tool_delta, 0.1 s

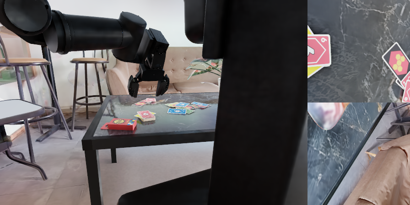R 565 14 964, -65 58 50, 61 0 79, 82. L -32 165 669, -17 85 49, 95 1 31, 82. Camera 256, 0 27 96, 100 0 0

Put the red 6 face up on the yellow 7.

L499500497500500500499
